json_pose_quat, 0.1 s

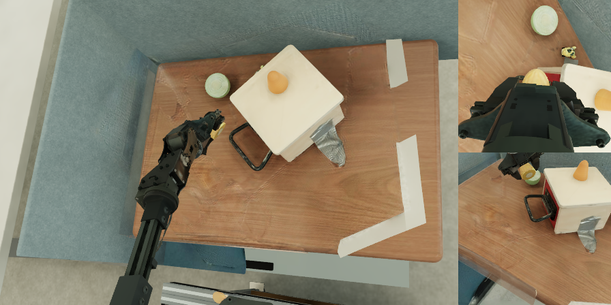R 363 71 124, 54 5 -84, 72 -54 44, 33. Camera 162 -243 784, 22 38 -90, 14 -92 -35
{"arm": {"position": [0.363, 0.071, 0.124], "rotation": [0.114, 0.837, 0.467, 0.261], "gripper": 0.033}}

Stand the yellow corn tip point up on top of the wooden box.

{"arm": {"position": [0.380, 0.025, 0.142], "rotation": [0.118, 0.864, 0.319, 0.372], "gripper": 0.000}}
